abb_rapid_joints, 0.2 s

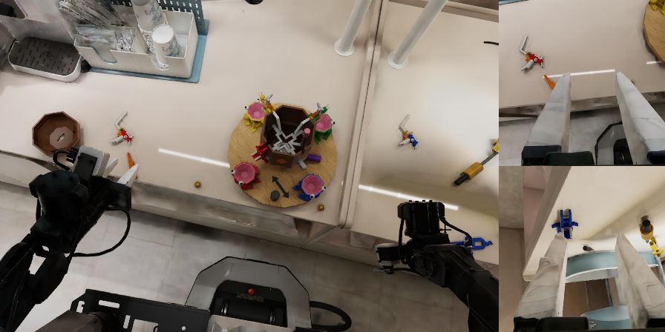R joints 12 107 -47 16 -32 -103, 310 -363 77, 30 -48 -82, 92 36 12, 38. L joints -3 77 -37 -6 -5 3, 324 299 223, 78 -12 -61, -15 -99 0, 39. Camera 164 24 935, 27 5 -96, 17 -99 0
T_ROB_R: MoveAbsJ [12.0,106.6,-46.9,16.0,-32.2,-103.0], vmax, fine, tool0;
T_ROB_R: g_MoveTo 38.4;
T_ROB_L: MoveAbsJ [-2.8,77.0,-37.2,-6.3,-5.2,2.7], vmax, fine, tool0;
T_ROB_L: g_MoveTo 39.4;

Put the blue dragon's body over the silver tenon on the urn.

T_ROB_R: MoveAbsJ [4.9,115.3,-50.3,16.4,-38.5,-103.3], vmax, fine, tool0;
T_ROB_R: g_MoveTo 36.8;
T_ROB_L: MoveAbsJ [-2.6,76.8,-36.6,-6.9,-4.7,2.7], vmax, fine, tool0;
T_ROB_L: g_MoveTo 40.1;
